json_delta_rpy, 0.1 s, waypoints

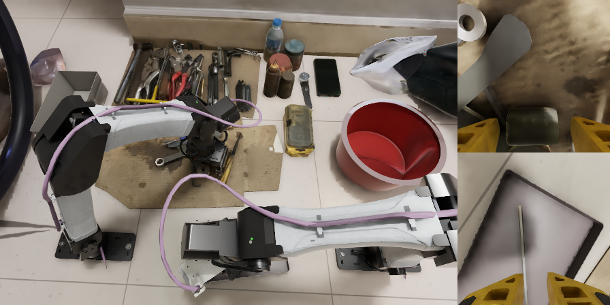R -13 33 96, 1 29 -96, 77 61 20, 17. L 250 82 26, 7 -2 -100, -24 -97 0, 53. Camera -83 -6 722, 46 4 -89, 4 -100 -2

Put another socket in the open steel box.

{"right": {"position": {"x": 0.0, "y": -0.3, "z": -0.6}, "rotation": {"roll": 0.0, "pitch": 0.0, "yaw": 0.1}, "grip": 0.19}, "left": {"position": {"x": -0.3, "y": -0.2, "z": -0.3}, "rotation": {"roll": -0.2, "pitch": -0.4, "yaw": -0.6}, "grip": 0.00}}
